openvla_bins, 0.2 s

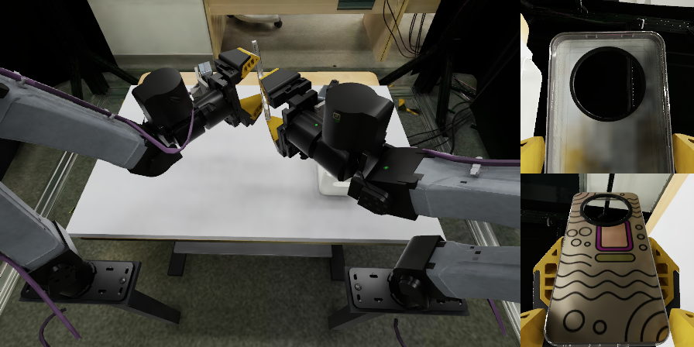R 17 -124 468, -57 -60 56, 17 58 80, 77. L -8 -180 513, 75 -60 29, -14 -57 -81, 77. Camera 625, -2 -56 -83

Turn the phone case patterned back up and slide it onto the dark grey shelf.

128 128 128 128 128 128 99 128 127 127 128 129 126 99
